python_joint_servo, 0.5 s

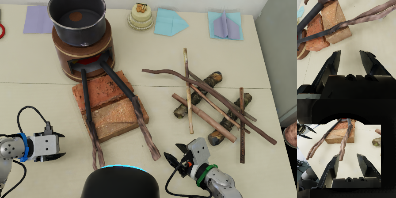R joints 10 -40 -22 -44 52 58 29, 226 -124 99, 60 68 -43, 64 -73 -24, 46. L joints 9 62 13 -17 -12 5 -68, 224 203 72, 34 -61 -72, -94 -18 -29, 45. Camera 6 -10 847, 45 -4 -89, 6 -100 7
right.servo_j([0.182, -0.696, -0.376, -0.774, 0.907, 1.007, 0.505])
right.gripper.move(0.046)
left.servo_j([0.165, 1.083, 0.235, -0.296, -0.216, 0.086, -1.179])
left.gripper.move(0.045)

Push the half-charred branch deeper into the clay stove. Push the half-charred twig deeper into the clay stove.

right.servo_j([0.076, -0.492, -0.325, -0.819, 1.259, 1.268, -0.026])
left.servo_j([-0.071, 1.263, 0.054, -0.541, 0.008, -0.031, -1.223])
